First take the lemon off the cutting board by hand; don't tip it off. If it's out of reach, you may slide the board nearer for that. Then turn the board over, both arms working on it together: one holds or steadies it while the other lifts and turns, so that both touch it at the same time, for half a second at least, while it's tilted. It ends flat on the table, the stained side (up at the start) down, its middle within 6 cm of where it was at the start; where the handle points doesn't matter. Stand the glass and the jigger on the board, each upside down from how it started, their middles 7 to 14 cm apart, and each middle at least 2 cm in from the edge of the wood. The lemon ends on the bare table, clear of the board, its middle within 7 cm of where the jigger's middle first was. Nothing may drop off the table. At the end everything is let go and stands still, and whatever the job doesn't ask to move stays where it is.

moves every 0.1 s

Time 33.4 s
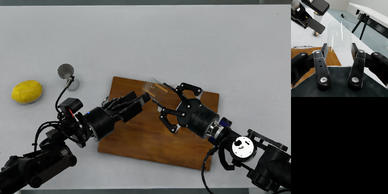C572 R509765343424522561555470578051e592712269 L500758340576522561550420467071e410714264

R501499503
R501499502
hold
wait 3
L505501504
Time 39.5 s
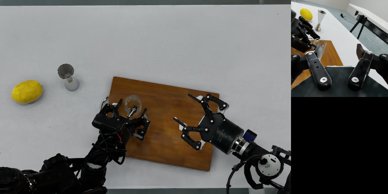C572 R523760332425523562550459576070e606704261 L493788341534553578592500460073e424718270

R496491505519495484500 L487484476
R496490507522495482500 L481483474500498500500
R495490507523494481500 L476483476500497500500e469508466
R494489507523494481500 L466489492501492500494e474514459
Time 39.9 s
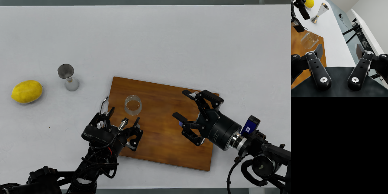C572 R521756334425524562527426561070e605702264 L486780333532551580593500463073e414717264

R494488507523494481500 L454500502499487500494
R495489506524494481500 L451504514500486500492
R495489507524494481500e500497502 L450504523501486500495
R494489506523494481500e500498502 L448506527501485501493e498505488
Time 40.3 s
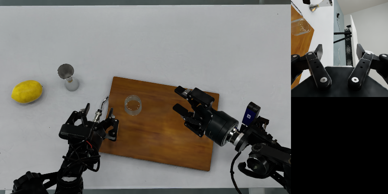C572 R519753336426523563501407536070e605700266 L470781338519551584598500479065e410719257

R494489506523494481500 L449504528501485500495e501507488
R494489506523493480500 L453509522500487500500
R494489507523493480500 L456509522500490500500
R494488507523494481500 L468506518500494500500
